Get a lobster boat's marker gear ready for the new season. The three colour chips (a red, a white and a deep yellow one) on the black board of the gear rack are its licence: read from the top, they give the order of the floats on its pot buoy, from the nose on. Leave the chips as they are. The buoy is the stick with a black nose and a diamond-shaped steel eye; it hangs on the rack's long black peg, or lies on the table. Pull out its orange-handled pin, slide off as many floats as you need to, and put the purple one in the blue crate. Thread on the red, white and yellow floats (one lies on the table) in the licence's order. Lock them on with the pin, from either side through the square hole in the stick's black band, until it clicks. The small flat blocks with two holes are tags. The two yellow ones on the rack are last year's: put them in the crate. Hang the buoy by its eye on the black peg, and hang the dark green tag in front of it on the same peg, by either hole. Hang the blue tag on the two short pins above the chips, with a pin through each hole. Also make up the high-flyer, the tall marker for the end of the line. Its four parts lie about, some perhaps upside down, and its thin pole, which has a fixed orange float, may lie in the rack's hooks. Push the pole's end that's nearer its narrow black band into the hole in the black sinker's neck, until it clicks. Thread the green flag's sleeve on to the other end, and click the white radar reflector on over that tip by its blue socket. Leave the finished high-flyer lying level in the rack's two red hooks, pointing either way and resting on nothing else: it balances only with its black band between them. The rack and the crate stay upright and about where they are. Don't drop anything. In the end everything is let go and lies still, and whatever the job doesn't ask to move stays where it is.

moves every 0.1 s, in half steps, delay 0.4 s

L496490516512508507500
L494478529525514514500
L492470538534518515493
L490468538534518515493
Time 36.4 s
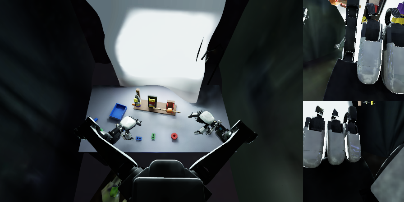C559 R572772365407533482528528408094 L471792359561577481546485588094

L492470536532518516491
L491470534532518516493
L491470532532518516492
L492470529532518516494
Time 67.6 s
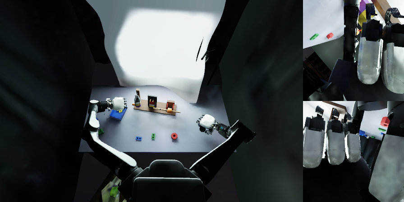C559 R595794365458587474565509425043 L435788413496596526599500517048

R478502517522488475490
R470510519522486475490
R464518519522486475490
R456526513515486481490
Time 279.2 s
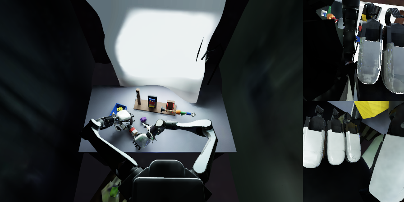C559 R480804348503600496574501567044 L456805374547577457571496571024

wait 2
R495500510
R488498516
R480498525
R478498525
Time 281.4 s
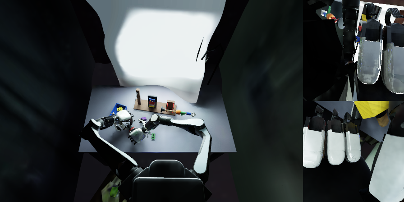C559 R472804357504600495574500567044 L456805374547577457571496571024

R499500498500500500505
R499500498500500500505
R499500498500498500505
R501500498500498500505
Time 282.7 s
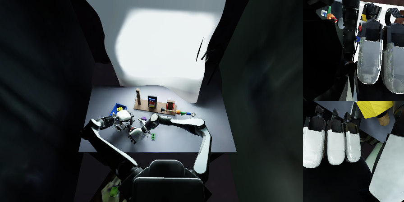C559 R472801357504600496575500566053 L456805374547577457571496571024

R528480496480534495500
R529480498480536495500
R530484497480534495496
R534488496480534495500
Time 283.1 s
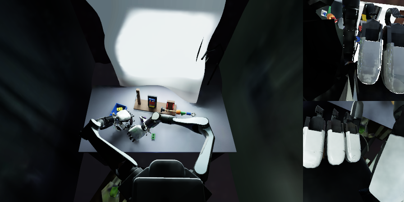C559 R474794356505599486583504555053 L456805374547577457571496571024

R537494500482534495500
R540500501482534495500
R543506504482536495500
R547512505481538493500
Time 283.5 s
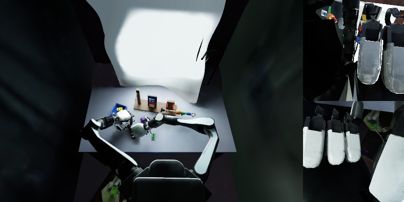C559 R479791354504595469594507533053 L456805374547577457571496571024

R551518512483538490493
R553520516485538490493
R548524523489540491491
R544524529493542492494
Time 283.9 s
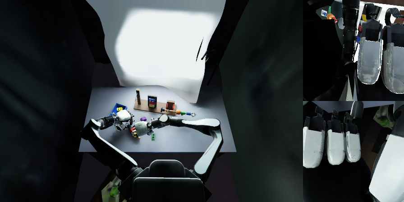C559 R486790354498590456599507509053 L456805374547577457571496571024

R525520530495538497493
R511516530498534501495
R497514524492538502493
R485514521493540504495
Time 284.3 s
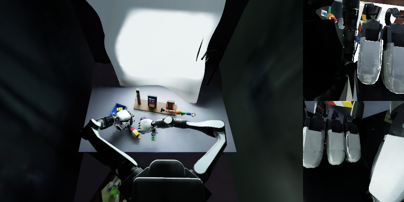C559 R495794357490584447598500481046 L456805374547577457571496571024

R476516517495536504494
R474516512499528504500
R478514509499522502500
R483512507501518502500
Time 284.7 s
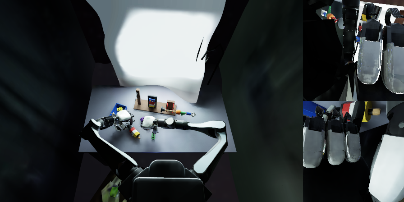C559 R497797363476583449590499456040 L456805374547577457571496571024

R484510501497516503500
R486512502499512502500
R486510502499512502500
R487510504498512501500
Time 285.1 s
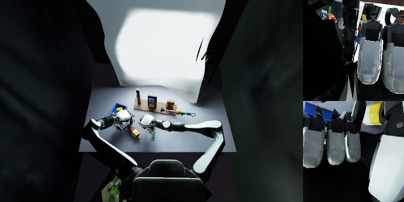C559 R493799365464581453580500440036 L456805374547577457571496571024

R488510501498510501500
R492506500498506501500
R498504499
hold
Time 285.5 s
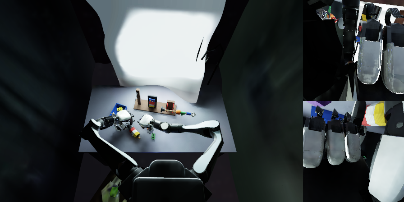C559 R490801366459580456574501433036 L456805374547577457571496571024

hold
hold
hold
R509512510498504501500
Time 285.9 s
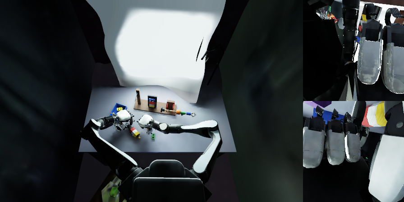C559 R489801366457579457572501430036 L456805374547577457571496571024

R516520518497506503500
R521522523
R518516520
R513510515500500500500
R512510511
R512510513500502500500
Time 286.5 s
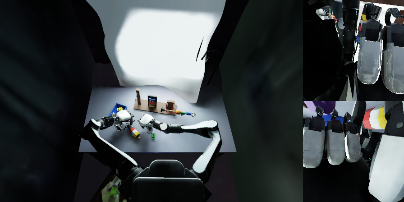C559 R490804367454577456569501428036 L456805374547577457571496571024

R512510513
R512510513
R509508508
R508506506
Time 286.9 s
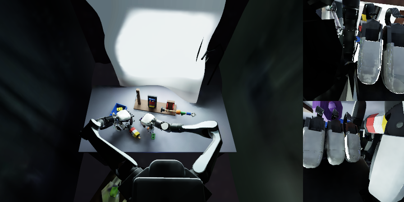C559 R492806370453576456569501427036 L456805374547577457571496571024

R504504505499498502500
R503504503500498500466
R506504507503498497466
R502500499500500500482
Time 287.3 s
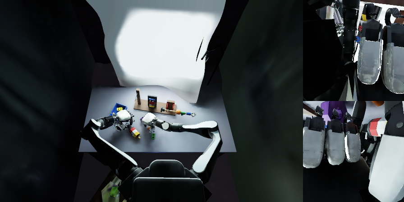C559 R493807372452577457568501427036 L456805374547577457571496571024

R502500499500500500490
R502500499500500500490
R502500499500500500490
hold
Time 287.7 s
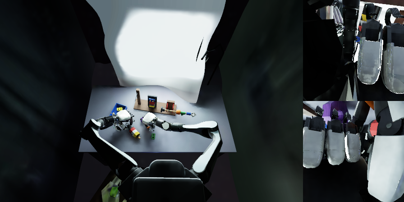C559 R494808373453577457569501427014 L456805374547577457571496571024

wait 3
R509482504
R519464507499502498490
R512458499502500499490
R499458490503498503490
R485462463505492503490
R474460445507490504490
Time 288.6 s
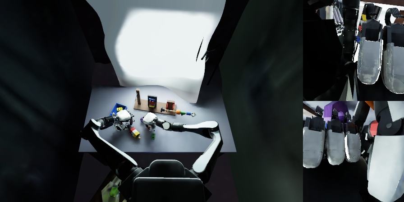C559 R495807373454577456569500428014 L456805374547577457571496571024

R465458437507490504490
R463464436507490504490
R459468437506492505490
R457474438507494504490
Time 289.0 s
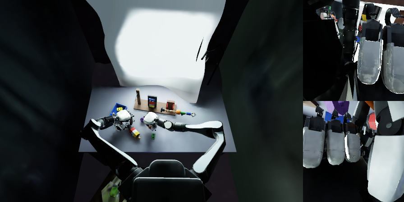C559 R496800369456579458571503430014 L456805374547577457571496571024

R448478436507494504490
R441484432507492502490
R439488434506494500490
R435498440504496501490
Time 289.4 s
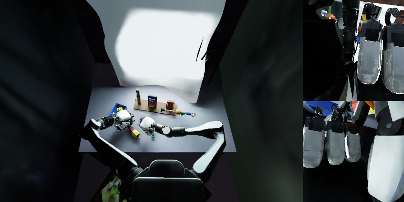C559 R490794358457581461575508434014 L456805374547577457571496571024

R427504444504498499490
R442504457
R449512469499502498490
R455522482500508494490
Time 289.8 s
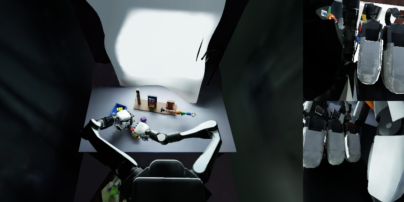C559 R480792348458584465577512437014 L456805374547577457571496571024

R468518491500506494490
R471520487496506495490
R476524495496508495490
R477526498496510495490
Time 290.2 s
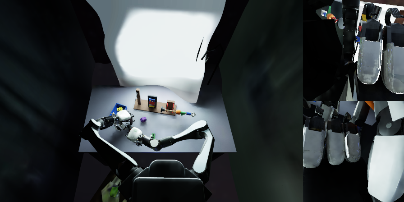C559 R471794341460585467577511437014 L456805374547577457571496571024

R483522499496508495490
R487516498496506495490
R489514499499506496490
R489514499499506496490
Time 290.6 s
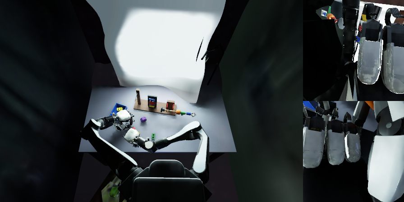C559 R466798341462587467573507432014 L456805374547577457571496571024

R489514499497506497490
R489512499497506497490
R492510500
R496504499
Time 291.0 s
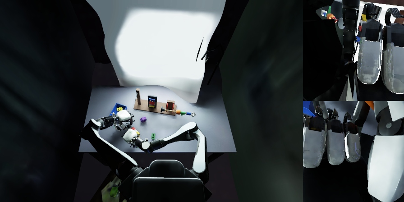C559 R465802341463587468570503429014 L456805374547577457571496571024

hold
hold
hold
hold
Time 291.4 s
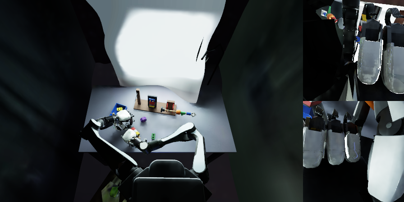C559 R464804341464588468568501426014 L456805374547577457571496571024

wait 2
R497500505499502502490
R495500512497502505490
R500500515
R506500515
R511498516
R511498516
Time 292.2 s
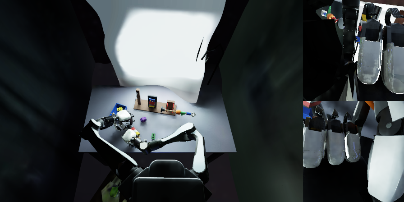C559 R463805341463587467567501426014 L456805374547577457571496571024

R510498514
R513498515
R511498516
R508498514
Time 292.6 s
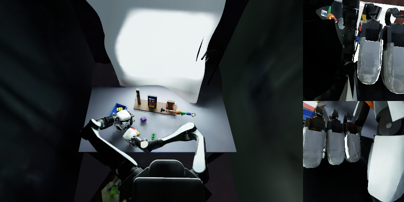C559 R464805343462586466567500426014 L456805374547577457571496571024

R508498512
R508498512
R508498512
R505498511
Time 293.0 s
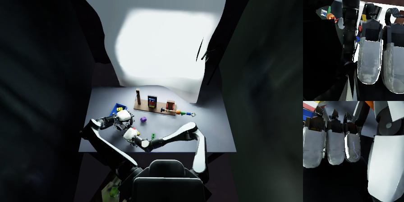C559 R465805343462585465568500427014 L457805374547577457570496571024

R505500509
R504500507
R502500508
R502500508
R504500505
R502500506
R502500506
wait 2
R495500497
R489500491
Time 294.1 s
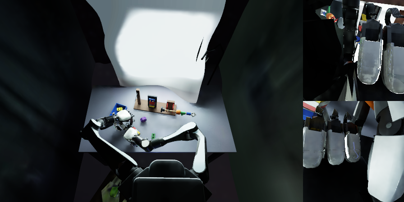C559 R465805343462586465568500426014 L457805375548577457570496571024

R485500486
R485498486
R484498480
R481498476
R478498473
R477500471497496503490
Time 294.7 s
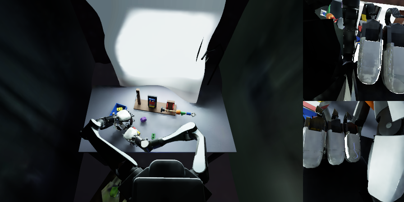C559 R465805344462587467566501425014 L457805375547577457570496571024

R481500470495494504490
R483500472492494502490
R485502471492494502490
R485500471493494504490
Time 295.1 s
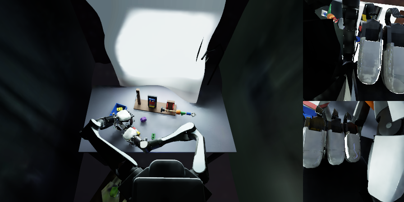C559 R464805344462588470565502424014 L456805374547577457571496571024

R485502471493494504490
R485502471493494504490
R489500476494496502490
R493500483
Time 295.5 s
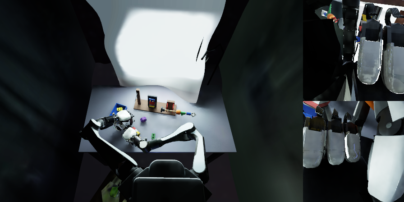C559 R464805345463588470565502424014 L456805374547577457571496570024

R497502490
R499502496
hold
hold
